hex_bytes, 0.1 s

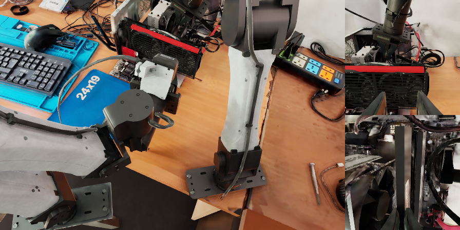R 58 449 592, -23 95 23, 88 30 -37, 8. L 18 375 327, 33 1 94, 94 1 -33, 29. Camera 564, 6 87 49, 100 -7 0

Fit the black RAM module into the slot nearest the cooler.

8048128287F97F7802FFF800800800800800800B1D
